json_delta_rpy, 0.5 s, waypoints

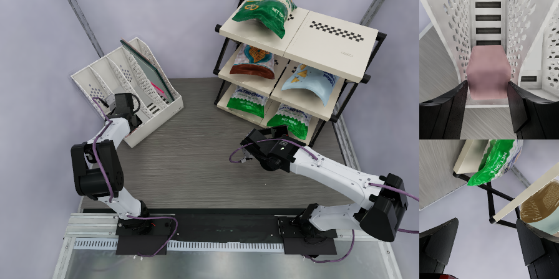R 263 -219 216, 70 -34 -63, 72 25 65, 86. L 393 418 98, 49 50 -71, 72 -69 2, 53. Camera -126 32 914, 49 3 -87, 1 -100 -2

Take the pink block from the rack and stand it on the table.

{"right": {"position": {"x": 0.1, "y": -0.2, "z": -0.1}}, "left": {"position": {"x": -9.2, "y": -1.7, "z": 2.6}, "rotation": {"roll": 0.2, "pitch": 1.1, "yaw": -0.2}, "grip": 0.14}}
